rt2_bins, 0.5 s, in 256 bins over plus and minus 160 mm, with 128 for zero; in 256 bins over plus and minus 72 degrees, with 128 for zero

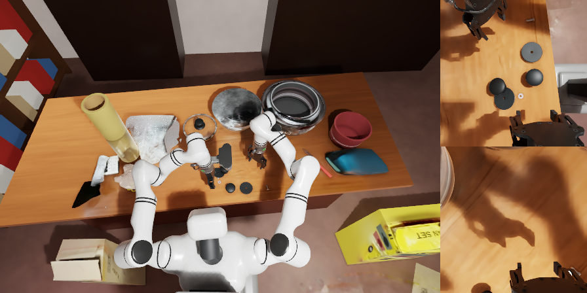R 411 -200 73, 0 0 -100, -66 -75 0, 61. L 322 2 103, 7 -11 -99, -100 1 -7, 61. Camera -109 -41 1102, 51 1 -86, -3 -100 -2

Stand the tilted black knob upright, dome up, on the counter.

0 128 219 119 128 128 128 2 146 244 127 104 130 170 1
